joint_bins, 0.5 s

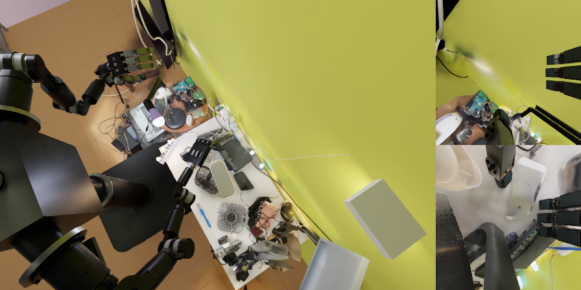R joints 121 -80 -148 -35 71 -26 -60, 451 -59 20, 9 -39 -92, -99 3 -11, 86, tips -104 -52 140, -139 -147 133, -114 -168 136, -89 -188 129. L joints -72 -79 -159 72 -138 -111 -36, 416 444 295, 78 2 -63, 63 -1 78, 114, tips -112 41 144, -161 174 130, -136 197 129, -109 216 121. Camera 393 -329 1278, 13 22 -97, 85 -52 0

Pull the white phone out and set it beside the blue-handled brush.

128 130 128 128 120 127 138 99 126 123 125 137 139 124 152 159 126 150 158 126 128 128 128 128 128 128 128 255 128 128 128 128 128 128 128 128 128 128 128 128
